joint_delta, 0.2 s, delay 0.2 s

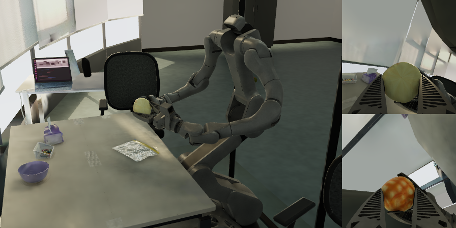R joints -75 -30 -19 -93 152 -44 -1, 511 25 241, 57 79 23, -34 48 -81, 82. L joints 72 50 25 -100 -65 -8 -42, 517 33 242, 48 -86 14, -85 -42 32, 93. Camera 976 1682 834, -33 -88 -34, -94 35 0

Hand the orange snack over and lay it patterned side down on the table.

R502501499503498500502538 L500501501498500501497495
